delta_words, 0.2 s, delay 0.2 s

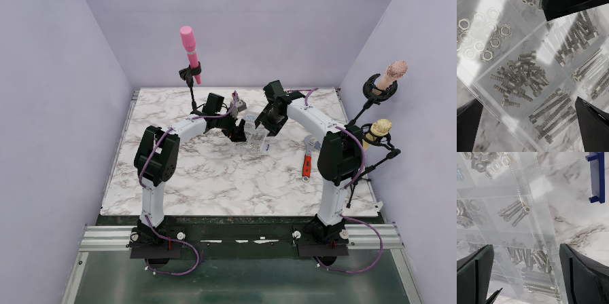R 157 733 542, -8 93 37, 80 28 -53, 54. L 58 749 533, 82 53 20, 42 -32 -85, 77. Camera 840, 1 86 50, 100 -1 0

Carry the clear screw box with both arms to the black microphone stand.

R left 14 up 26 away 11 tipaway 5 tipleft 4 close 2 L right 7 up 25 near 16 tipaway 2 cw 5 tipright 5 close 2
